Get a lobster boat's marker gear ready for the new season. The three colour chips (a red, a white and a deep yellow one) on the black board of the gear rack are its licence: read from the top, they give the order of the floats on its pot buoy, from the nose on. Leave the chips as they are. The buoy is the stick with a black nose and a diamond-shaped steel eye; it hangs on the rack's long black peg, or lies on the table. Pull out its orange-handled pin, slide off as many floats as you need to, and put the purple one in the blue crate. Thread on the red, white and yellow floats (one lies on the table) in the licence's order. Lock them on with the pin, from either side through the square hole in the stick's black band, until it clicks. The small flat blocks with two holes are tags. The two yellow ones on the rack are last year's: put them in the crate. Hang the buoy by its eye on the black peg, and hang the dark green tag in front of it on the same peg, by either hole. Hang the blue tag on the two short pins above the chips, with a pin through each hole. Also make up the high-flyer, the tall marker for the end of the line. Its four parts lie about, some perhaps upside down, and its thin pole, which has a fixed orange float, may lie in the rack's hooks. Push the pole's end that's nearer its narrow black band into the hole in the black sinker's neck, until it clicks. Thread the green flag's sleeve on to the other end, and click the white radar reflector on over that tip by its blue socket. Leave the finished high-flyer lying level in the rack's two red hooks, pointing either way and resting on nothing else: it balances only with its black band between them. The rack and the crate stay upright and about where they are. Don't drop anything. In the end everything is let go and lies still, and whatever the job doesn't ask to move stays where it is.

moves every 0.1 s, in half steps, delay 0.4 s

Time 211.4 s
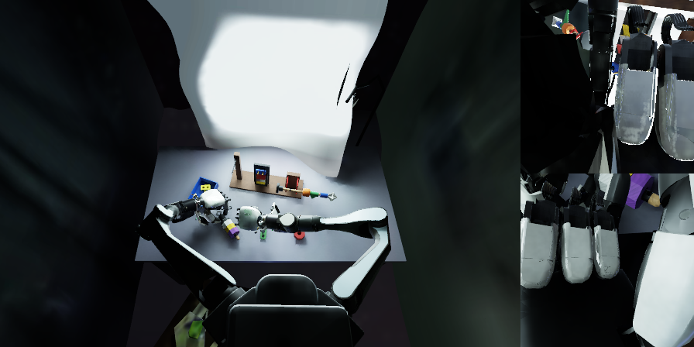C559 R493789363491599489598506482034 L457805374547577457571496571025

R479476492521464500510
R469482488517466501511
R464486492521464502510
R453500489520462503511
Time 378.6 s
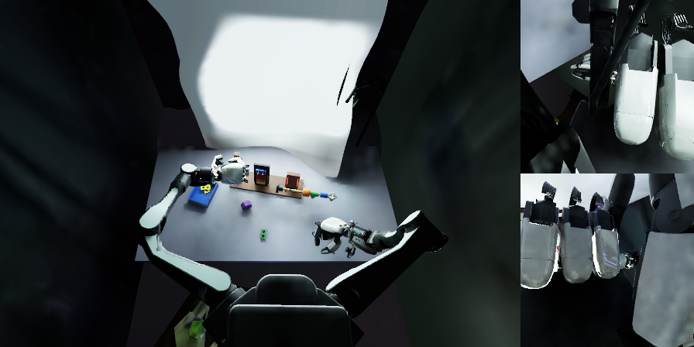C559 R562793336424540448547479414020 L474766416513583555599494486039

hold
L496478485
L493454469
L492434465501498496500
L489428470502496493500
L495426468503496489500
L500424465501496483500
L504446455494496485500
L504466449491496490500
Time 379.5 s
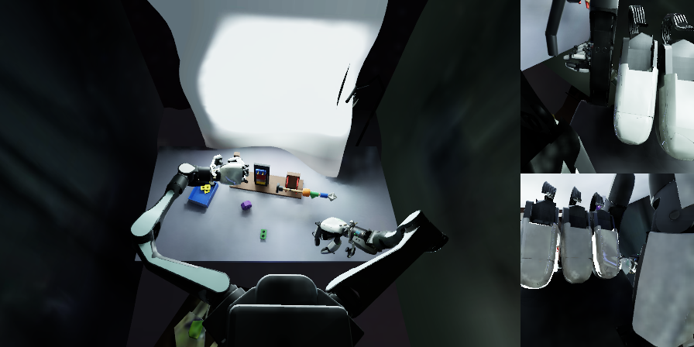C559 R562793336424540448547479414020 L474758410515583554599491486039

L508496441485498498500
L512516434478498502500
L509518454485500504500
L509526458483500507500
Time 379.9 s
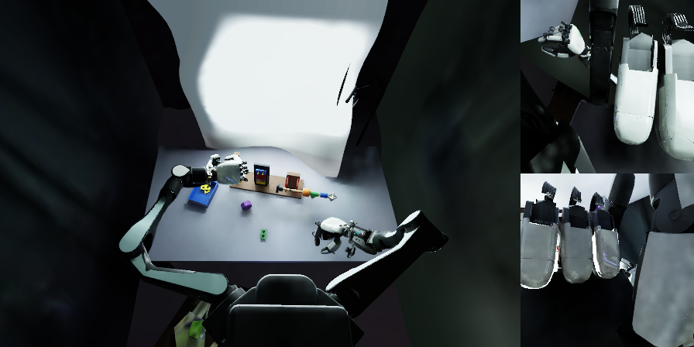C559 R562793336424540448547479414020 L475746403522583551598481489039

L509540454476500509500
L511544453478502509500
L515548452476504509500
L519552451470504511500
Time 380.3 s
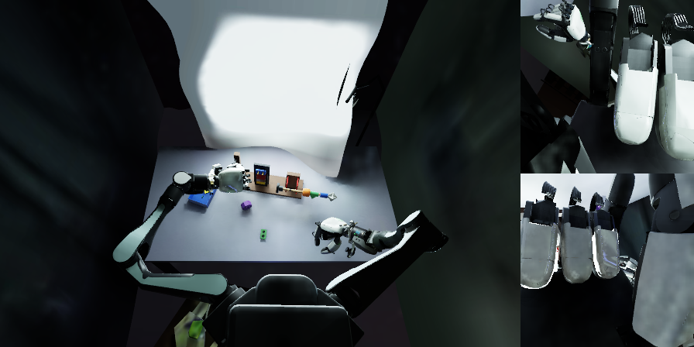C559 R562793336424540448547479414020 L477748392521589540598480493039

L517542464478504509500
L528544467477508507500
L534550461471508506500
L534542467477508507500
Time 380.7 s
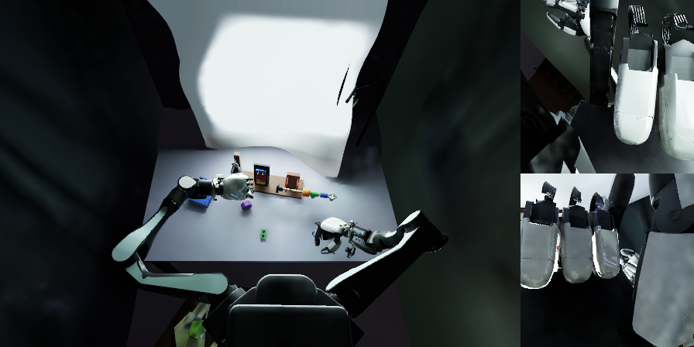C559 R562793336424540448547479414020 L479756383516596523599485495039

L536542465477508507496
L539546462475506507500
L538550460475508507500
L538550458476508505500
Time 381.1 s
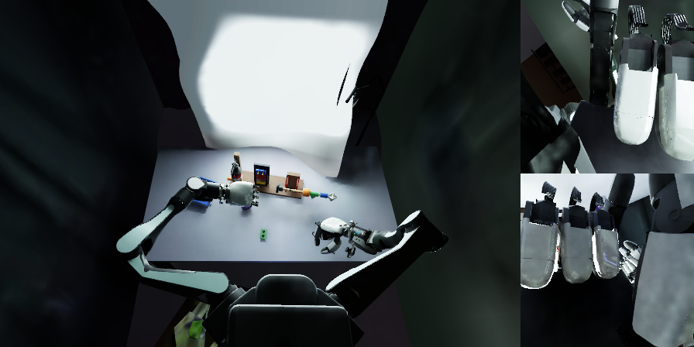C559 R562793336424540448547479414020 L484765376512599505599489494039

L536550452474506505500
L535552448473506508500
L525534466483504505500
L521534465485504504500
